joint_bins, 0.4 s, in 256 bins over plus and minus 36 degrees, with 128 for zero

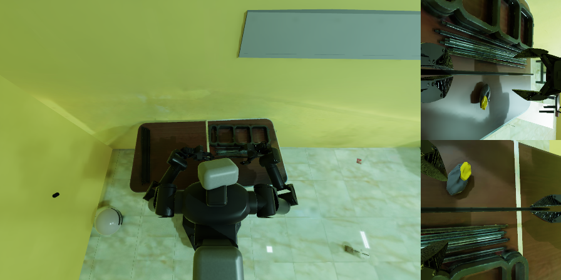R joints -1 -40 7 -115 16 22 89, 355 -203 85, -1 58 -82, 100 2 0, 92. L joints -4 29 -23 -117 -8 31 -68, 349 1 90, 2 -82 -57, -100 -3 0, 7. Camera -41 32 1325, 40 -1 -92, 0 -100 1

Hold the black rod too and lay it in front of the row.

128 128 128 128 128 128 128 145 128 128 128 128 128 128 128 0
